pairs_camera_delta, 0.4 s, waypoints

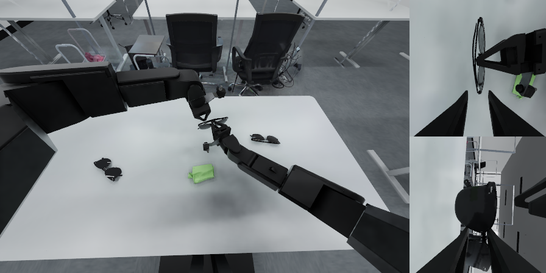R 41 -58 586, -49 -72 49, -5 -54 -84, 29. L -8 -87 524, 19 44 88, 31 82 -48, 32. Base. Camera 590, 1 -50 -87

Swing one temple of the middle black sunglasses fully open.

R: position x=+0 y=+0 z=+0 rotation rx=+0.4 ry=+0.1 rz=+0.0 grip=-5 | L: position x=+13 y=+1 z=+11 rotation rx=-0.2 ry=-0.3 rz=+0.4 grip=-32 | base forward=+0 left=+0 turn_left=+0.0
